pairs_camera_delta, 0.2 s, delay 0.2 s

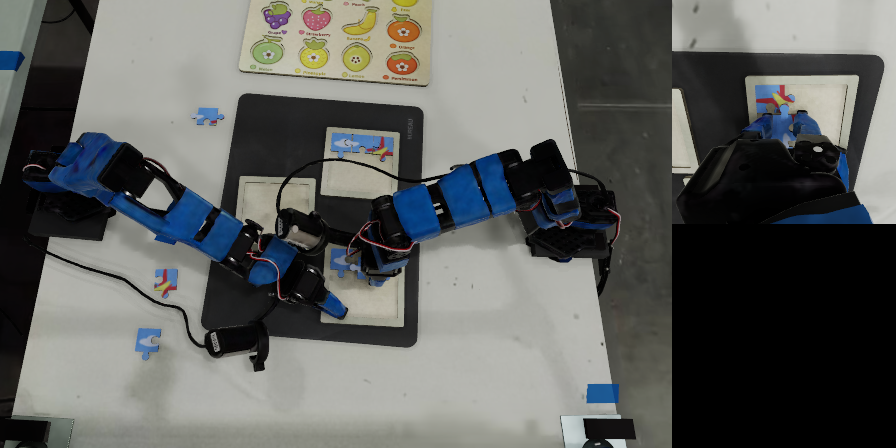R 53 56 668, -1 33 95, -6 94 -33, 26. L 7 112 654, 77 54 35, -46 8 88, 2. Camera 681, 2 -33 -94

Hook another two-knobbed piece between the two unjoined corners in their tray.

R: position x=-4 y=-7 z=+8 rotation rx=-0.1 ry=-0.2 rz=+0.0 grip=-6 | L: position x=-2 y=+0 z=+9 grip=-1
